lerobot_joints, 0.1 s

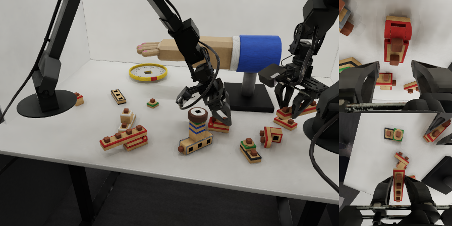R joints 7 -5 53 -1 42 -116, 230 -263 109, 1 0 -100, 82 57 1, 31. L joints -49 30 22 127 -24 84, 257 -103 51, 0 -50 -86, 100 3 -1, 48. Camera -451 -73 476, 84 17 -52, 20 -98 0
{"right_j1.pos": 6.9, "right_j2.pos": -5.5, "right_j3.pos": 53.2, "right_j4.pos": -1.0, "right_j5.pos": 41.5, "right_j6.pos": -116.3, "right_grip.pos": 46, "left_j1.pos": -49.3, "left_j2.pos": 29.7, "left_j3.pos": 22.0, "left_j4.pos": 127.4, "left_j5.pos": -23.7, "left_j6.pos": 84.0, "left_grip.pos": 71}

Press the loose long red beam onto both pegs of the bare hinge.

{"right_j1.pos": 6.9, "right_j2.pos": -5.5, "right_j3.pos": 53.2, "right_j4.pos": -1.0, "right_j5.pos": 41.5, "right_j6.pos": -116.3, "right_grip.pos": 0, "left_j1.pos": -47.8, "left_j2.pos": 17.5, "left_j3.pos": 31.5, "left_j4.pos": 118.7, "left_j5.pos": -18.1, "left_j6.pos": 85.1, "left_grip.pos": 83}
